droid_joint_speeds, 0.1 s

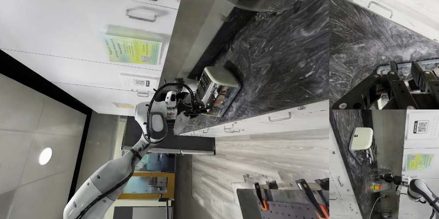R joints 5 -5 -8 -133 3 137 -13, 538 -24 242, 17 4 -98, -13 99 1, 27. Camera 199 -518 534, 53 84 -14, 1 -17 -99

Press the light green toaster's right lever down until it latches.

[0.01, 0.42, 0.05, 0.39, 0.06, 0.01, -0.11, 1.00]
